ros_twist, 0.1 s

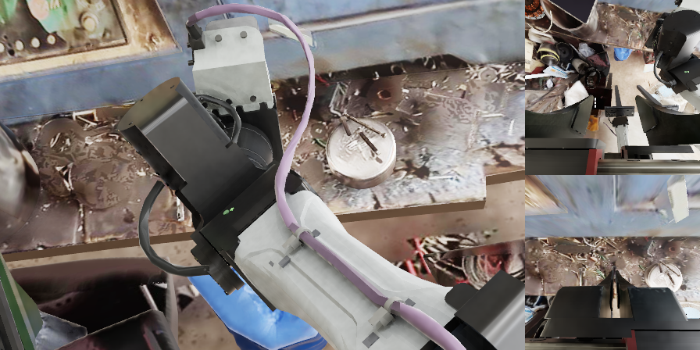R 455 16 47, 76 -10 -64, -17 -98 -5, 4. L 274 189 307, 50 -2 -87, -3 -100 0, 87. Camera 140 -43 714, 39 8 -92, -24 -95 -18

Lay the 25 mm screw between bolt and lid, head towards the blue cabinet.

right_twist: {linear: {x: 0.000, y: 0.000, z: 0.000}, angular: {x: 0.00, y: -0.02, z: 0.00}}
right_gripper: {position: 0.000}
left_twist: {linear: {x: 0.000, y: 0.000, z: 0.000}, angular: {x: 0.00, y: 0.00, z: 0.00}}
left_gripper: {position: 0.087}
